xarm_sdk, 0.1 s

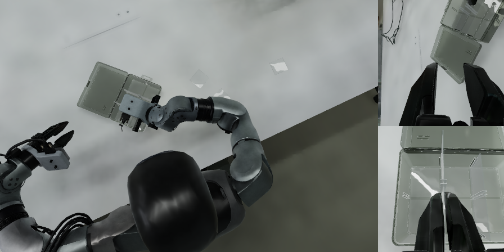R 292 59 74, 50 48 -72, 71 -71 1, 2. L 284 225 187, 43 -72 -55, -68 14 -72, 26. Camera 94 -35 846, 11 -5 -99, -39 -92 0
right.set_servo_cartesian([291.7, 59.0, 73.8, 178.9, -43.6, 45.6])
right.set_gripper_position(17)
left.set_servo_cartesian([284.2, 224.9, 186.6, -127.4, -25.1, -130.9])
left.set_gripper_position(273)

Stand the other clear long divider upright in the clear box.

right.set_servo_cartesian([291.0, 58.3, 71.5, 178.9, -43.5, 45.5])
right.set_gripper_position(0)
left.set_servo_cartesian([284.3, 225.2, 186.6, -127.4, -25.1, -130.9])
left.set_gripper_position(274)
